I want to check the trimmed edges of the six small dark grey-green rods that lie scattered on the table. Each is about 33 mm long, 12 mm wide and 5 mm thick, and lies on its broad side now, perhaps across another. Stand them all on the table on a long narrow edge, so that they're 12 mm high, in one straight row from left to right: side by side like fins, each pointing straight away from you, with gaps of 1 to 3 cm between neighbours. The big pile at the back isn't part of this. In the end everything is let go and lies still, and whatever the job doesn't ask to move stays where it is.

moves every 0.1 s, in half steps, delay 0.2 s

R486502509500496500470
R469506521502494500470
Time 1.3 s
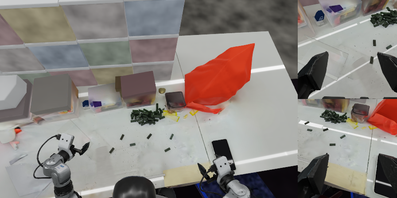C563 R556710291462559572589501546080e560705222 L418716308529560574595491470080e416710245

R442518537502488500481
R422528546500482502500
R403546556500478504500
R393560559498476502500e486528549
R385574565500476502500e480528545
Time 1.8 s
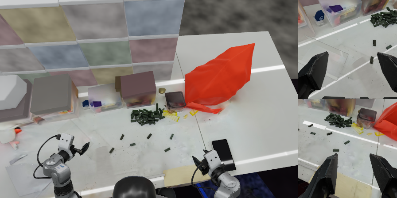C563 R546712298456556570585500553051e559708229 L418716308529560574595491470080e416710245

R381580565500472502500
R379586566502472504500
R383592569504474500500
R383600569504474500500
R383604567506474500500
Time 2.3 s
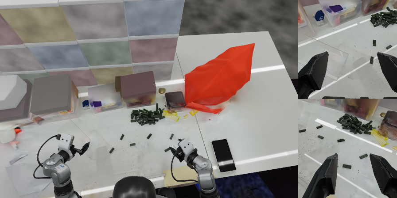C563 R522728313443555561575503567051e554715241 L418716308529560574595491470080e416710245

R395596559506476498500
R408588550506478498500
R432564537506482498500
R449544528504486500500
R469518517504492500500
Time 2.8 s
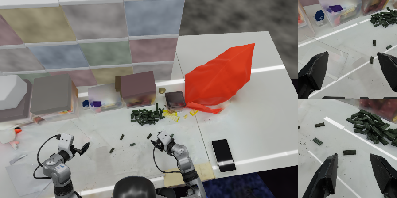C563 R500749326434553553564502577051e544720253 L418716308529560574595491470080e416710245

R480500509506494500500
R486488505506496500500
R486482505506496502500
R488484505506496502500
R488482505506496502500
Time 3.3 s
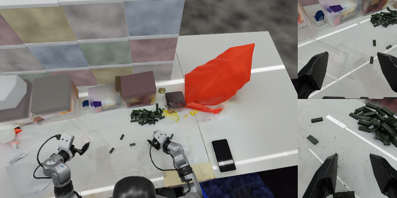C563 R496755328433554551561502579051e540720256 L418716308529560574595491470080e416710245

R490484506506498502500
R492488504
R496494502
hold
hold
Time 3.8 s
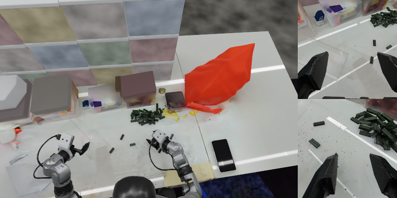C563 R495753329432552551560501580051e540720257 L418716308529560574595491470080e416710245

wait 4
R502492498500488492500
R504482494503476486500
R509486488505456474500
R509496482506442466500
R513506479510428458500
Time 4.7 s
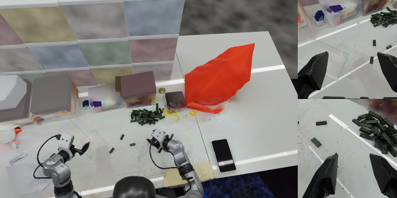C563 R495751329430555546552496585051e542718260 L418716308529560574595491470080e416710245

R517510475512422455500
R521512475516418455500
R523512475520418455500
R525512475524418457500
R527510477528418457500
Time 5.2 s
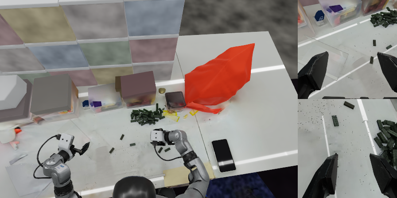C563 R495750324433573513495478597051e546709271 L418716308529560574595491470080e416710245

R529508479530418459500
R529506481534418462500
R529506483536418464500
R529504485538416468500
R529504485541418472500
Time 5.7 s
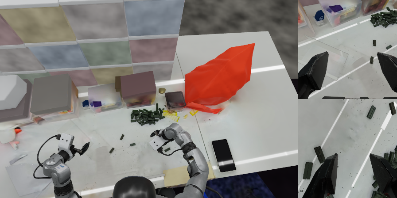C563 R497751318456590496432469567051e544701278 L418716308529560574595491470080e416710245

R529502485543418474500
R525500487545416478500
R519496489547416482500
R520496491549416486500
R520496491549416490500
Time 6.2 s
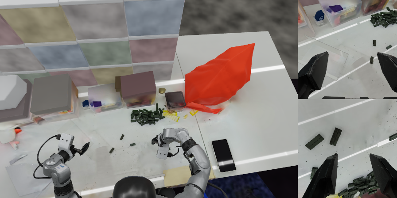C563 R501752313474597504403474502051e546697280 L418716308529560574595491470080e416710245

R520496491548416494500
R520494495550418496500
R518496499548428498500e542490468
R514498503544436502500
R510504504532452503500
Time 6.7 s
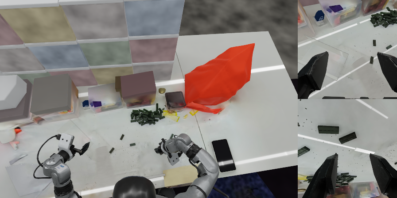C563 R504753306470593520424489436051e553695276 L418716308529560574595491470080e416710245

R510508508526464503500
R506506508514482501500
R506504506506494500500
R504502506
R505498512
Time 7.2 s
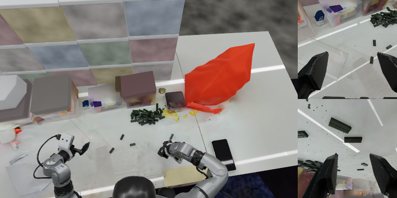C563 R506754305461588526447501415051e558690272 L418716308529560574595491470080e416710245

R507496514504506500500
R509496516504506498500
R505496512
R506498508
R502498504
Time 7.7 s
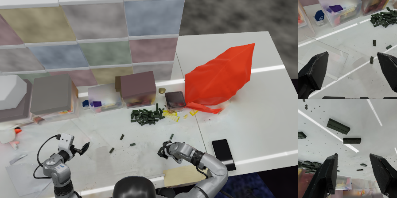C563 R506755305461588526447501415051e558690272 L418716308529560574595491470080e416710245

hold
hold
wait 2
R500520494
R498542490500502500500
R499546488
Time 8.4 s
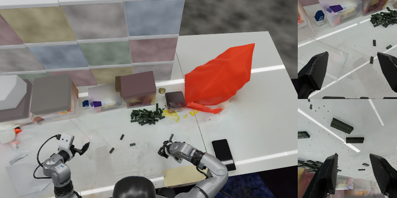C563 R507755306461588527446502416051e558690273 L418716308529560574595491470080e416710245

R498538490
R500524494
R498516498
R498508500
R498504498e496490508
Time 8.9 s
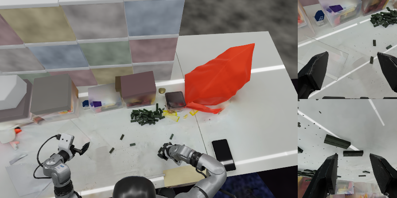C563 R507761305461588527445502417051e557692273 L418716308529560574595491470080e416710245

R498502498e498490508
R498504494
R502506492
R500502496
hold
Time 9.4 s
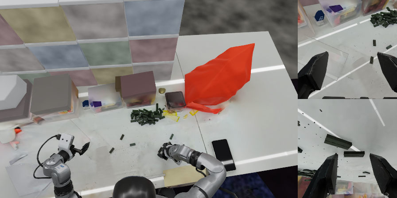C563 R506762305461588528446503416051e557691274 L418716308529560574595491470080e416710245

hold
hold
hold
R500500502500500500466
R500500502500500500466
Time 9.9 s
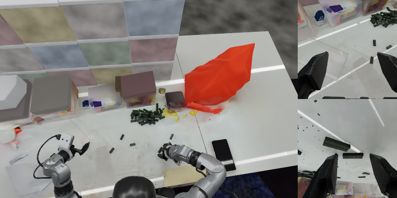C563 R507762305462588527446502416051e557691274 L418716308529560574595491470080e416710245

R500500502500500500478
R500500500500500500485
R500500500500500500485
R500500500500500500485
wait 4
R500484500
R500468500
R496454498490510504490
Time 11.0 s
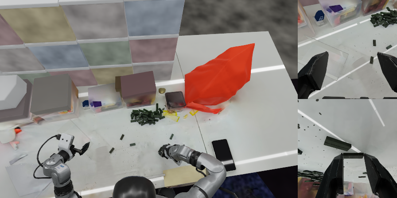C563 R507762305462588527446503416032e557690274 L418716308529560574595491470080e416710245

R494450498482518507490
R490458494465534510490e493470516
R488466491453544514490e487476519
R487482487439558515490
R487494481431564519490
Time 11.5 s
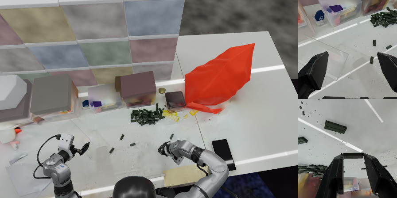C563 R506752306462590522435491424032e557685276 L418716308529560574595491470080e416710245

R483494487429568521490
R482490493431568521490
R480492495431568521490
R482492493431568521490
R482494493431568521490
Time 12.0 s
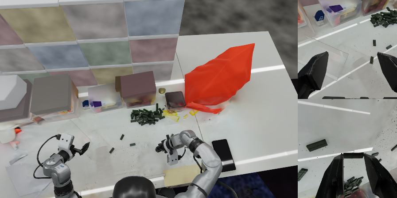C563 R502750304455589498414456475032e552686280 L418716308529560574595491470080e416710245

R482492495431570521490
R482494495431570521490
R482492497431570521490
R480496499433570523490
R480500501433570521490
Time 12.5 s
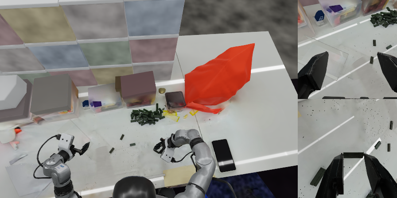C563 R499749304439577481424450543032e548691281 L418716308529560574595491470080e416710245

R480508501433570521490
R480514501431568521490e512540467
R486520503437562517490e509540468
R484516509447556518490
R486510509463540514490
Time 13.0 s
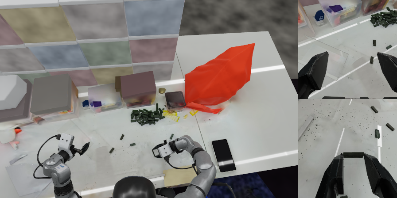C563 R496753303420558484465478591032e550699276 L418716308529560574595491470080e416710245

R490514504471530511490
R494518504486516505490
R498522504494508504490
R500520502
R502514502
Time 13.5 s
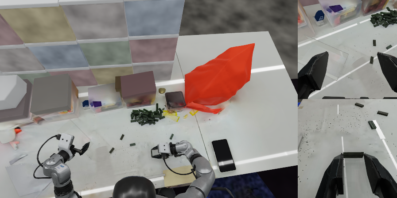C563 R494757305413549492490499600032e549704272 L418716308529560574595491470080e416710245

R504506500
R500502500
hold
hold
hold
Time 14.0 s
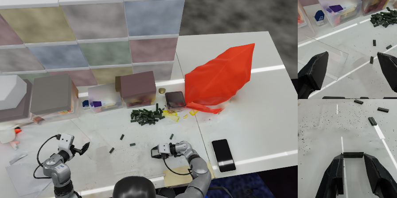C563 R495760305413549493491499600032e546707272 L418716308529560574595491470080e416710245

hold
R500502498498500500519
R500502498498500500519
R500500498500500500514
hold
hold
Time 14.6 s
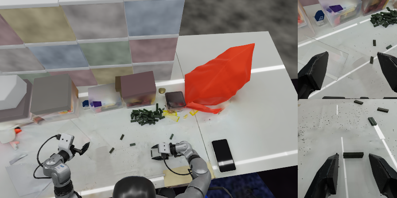C563 R495760305413548492491500600048e546707272 L418716308529560574595491470080e416710245

R504502500
hold
R502486500
R500468500
R512454509498506498500
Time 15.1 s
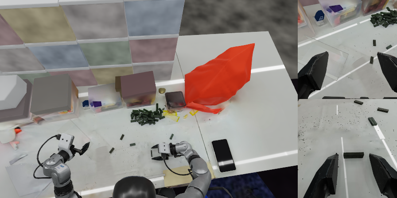C563 R495759305413548493491500600049e547706272 L418716308529560574595491470080e416710245

R519450519498514500500
R544456538498528500500
R558462555500538502500
R577480574502548500500
R590498580500554500500
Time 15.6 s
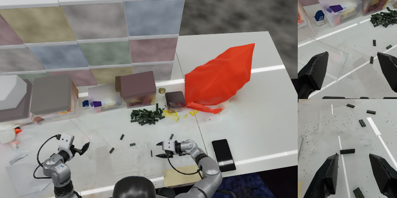C563 R502752309414551501502501600049e555699271 L418716308529560574595491470080e416710245

R590512580502554498500
R587518576502550498500
R562516555502536500500
R548512542502528500500
R531504525502516500500
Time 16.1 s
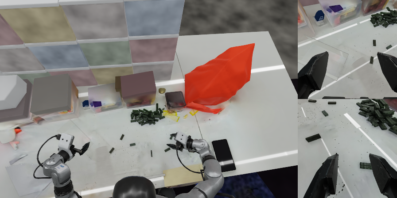C563 R520754324420552530536501593049e556700269 L418716308529560574595491470080e416710245

R515500513502508500500
R508496506
R504494504
R506496504
R506496504
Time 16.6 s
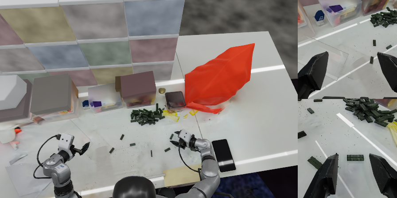C563 R525755328424553537544501590049e554702269 L418716308529560574595491470080e416710245

R504498504
hold
hold
hold
hold
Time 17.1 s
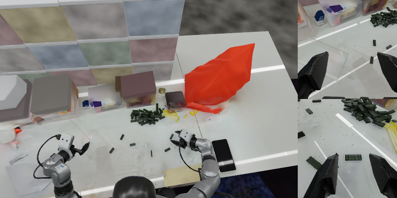C563 R525755328424552539545500589049e553703270 L418716308529560574595491470080e416710245

R496514504
R494530510
R498532510
R514522507502508492500
R522510501502506492500
R504504500
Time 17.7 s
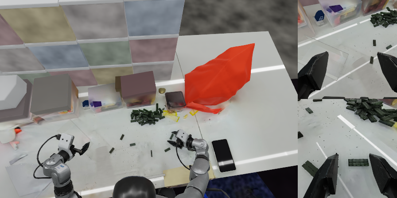C563 R523759329423551538545501589049e544708272 L418716308529560574595491470080e416710245

R500504498
R500504498
hold
R498504498
R498502498
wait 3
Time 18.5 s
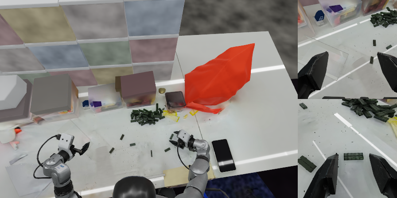C563 R524760329425552540547499588049e543709272 L418716308529560574595491470080e416710245

hold
R500504502500498500500
R500502500498500498500
R500502500
hold
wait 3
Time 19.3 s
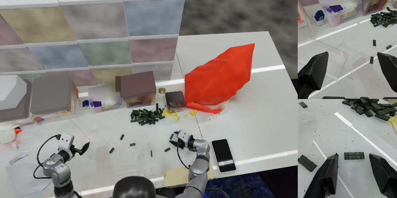C563 R524760329425553539546500589049e543709272 L418716308529560574595491470080e416710245

hold
R500504500498498498500
R502506502496498496500
R502504502
R502504502
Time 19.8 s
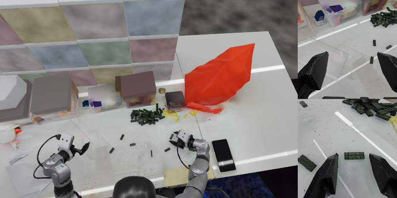C563 R524761329425554539546500589049e543709273 L418716308529560574595491470080e416710245

hold
hold
hold
R502500500500500500467
R502500500500500500467
R500500500500500500479
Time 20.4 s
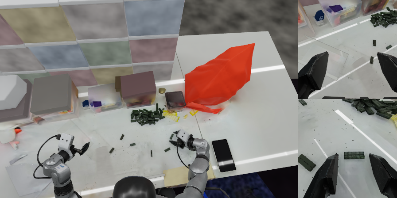C563 R524761329426556538546500589043e543708273 L418716308529560574595491470080e416710245

R500500500500500500485
R500500500500500500485
R500500500500500500485
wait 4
R502486502500498502490
R500484500500500500490
R500470500e577454480
R486462491499498488490e597424475
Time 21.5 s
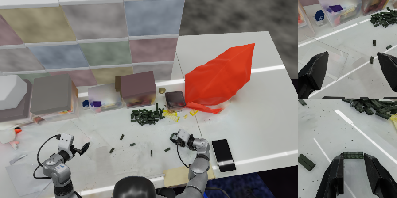C563 R525760329426556538545500589032e545706273 L418716308529560574595491470080e416710245

R469456475491492480490
R444470461484482463490
R446478459482480449490
R450494452481478433490
R455508444478478423490
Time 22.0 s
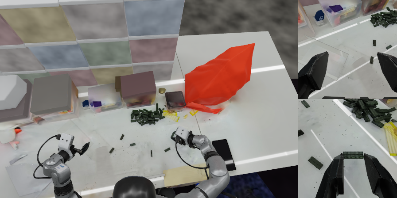C563 R524751328436569534542495590032e559691271 L418716308529560574595491470080e416710245

R461512442478478417490
R467512444478478415490e423490568
R468510446480478415490e397504571
R470502457482480415490
R474500467488480415490
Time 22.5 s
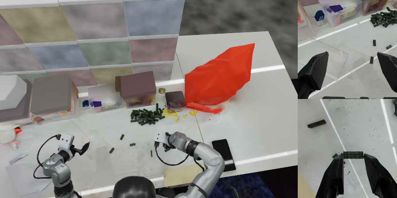C563 R514752317481597512519492598032e549680282 L418716308529560574595491470080e416710245

R480512463486484415490
R486520465485488425490
R485520475489490433490
R492516492496494452490
R494512502500494464490
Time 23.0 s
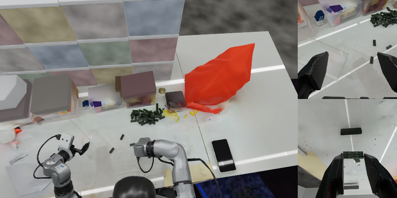C563 R505755306538593500496501600032e515683289 L418716308529560574595491470080e416710245

R502514510503498482490
R500520510504498492490
R504518508
R498514506
R496506506
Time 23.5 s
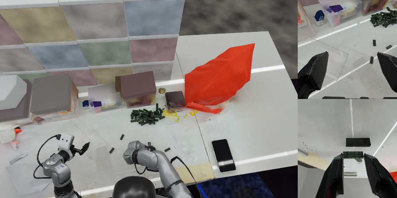C563 R505759305555583500494504600032e500689283 L418716308529560574595491470080e416710245

R496502504
R496500504
R496500504
R496500504
hold
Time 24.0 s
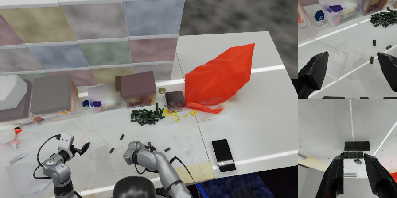C563 R505760305555583500494503600032e500690282 L418716308529560574595491470080e416710245

hold
hold
hold
R500502498500500500519
R500504500500500500519
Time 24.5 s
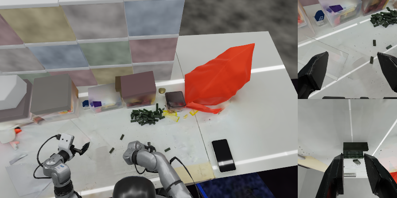C563 R505760306555583501493503600032e499690282 L418716308529560574595491470080e416710245

R500486500500500500515
R500466502
R504452498498488500500
R506450494496476502500
R512460493494454502500
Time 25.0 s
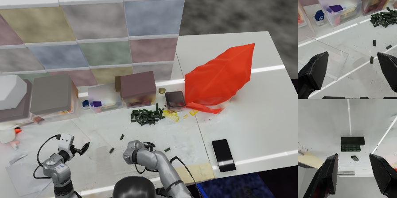C563 R505757307556583504491502600049e501687283 L418716308529560574595491470080e416710245

R512470493492440502500
R516484495492424502500
R518492497492414504500
R520498501494408504500
R520500499492406502500
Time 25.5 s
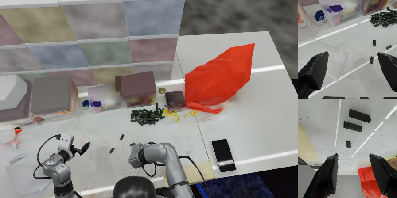C563 R508749308551583522455504589049e508676288 L418716308529560574595491470080e416710245

R518502497492406502500
R522504497492406502500
R524506495492408502500
R526506493492408502500
R528514491490408500500
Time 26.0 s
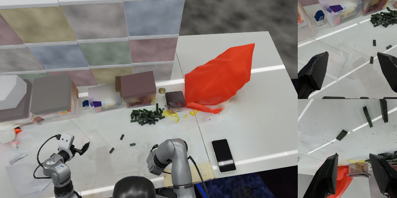C563 R510749310524585547408504540049e518667289 L418716308529560574595491470080e416710245

R528524493492408500500
R520526497498408498500e652526467
R512524501502410496500
R500522498500434498500
R504522496498456500500
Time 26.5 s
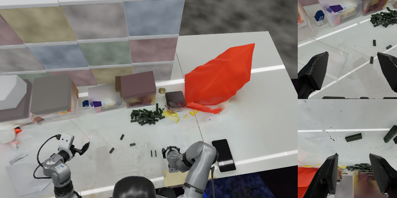C563 R516753308492587548402503479050e542668286 L418716308529560574595491470080e416710245

R502512496498478500500
R500504496498490500500
R498500496e510502494
Re510502494
R494498498
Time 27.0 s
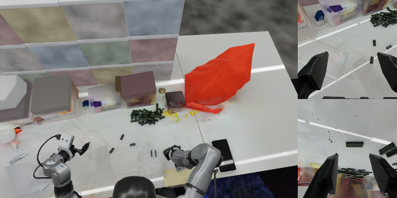C563 R516756307481588544411504454050e546669285 L418716308529560574595491470080e416710245

R494498498
R496500498
hold
hold
hold
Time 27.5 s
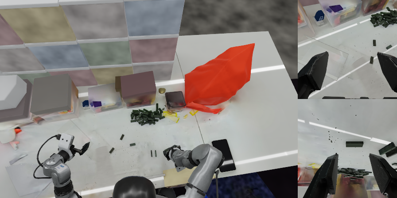C563 R516756307481588544411504454050e547669284 L418716308529560574595491470080e416710245

hold
hold
R496514498
R490526498500502500500
R490528502
R494522508e512532495
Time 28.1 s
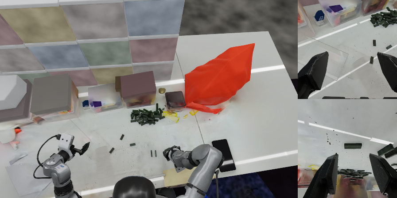C563 R516758306481588543411503454050e547671284 L418716308529560574595491470080e416710245

R500514508e521524489
R498506508
R494498510
R498500506
hold
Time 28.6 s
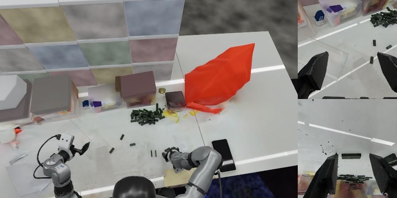C563 R515762306481588544411503455050e548676284 L418716308529560574595491470080e416710245

hold
hold
hold
R498500500500500500466
R498500500500500500466
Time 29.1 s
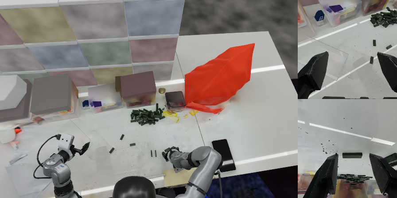C563 R515762306481588544411504455050e548676284 L418716308529560574595491470080e416710245

R498500498500500500478
R498500498500500500486
R500500498500500500486
R500500500500500500486
hold
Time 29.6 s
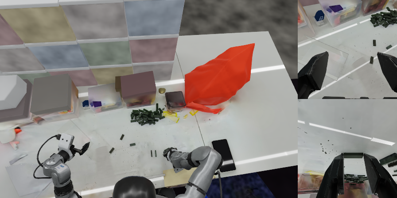C563 R515762306481588544411504455031e548676284 L418716308529560574595491470080e416710245

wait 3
R500484500
R500468500
R500454498490508506490
R502454494480518509490e529464473
R499464488463534518490e529472475
R488468489455542526490
